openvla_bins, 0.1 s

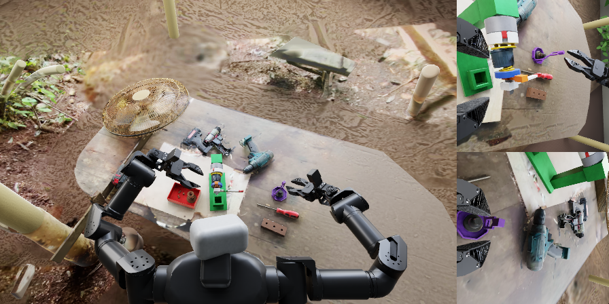R 307 162 1354, -52 -12 85, 72 -59 36, 37. L -130 133 1275, 80 44 42, -17 82 -55, 58. Camera 1357, 2 -55 -83

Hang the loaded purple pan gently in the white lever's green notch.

126 126 125 133 131 142 100 128 128 128 128 128 128 162
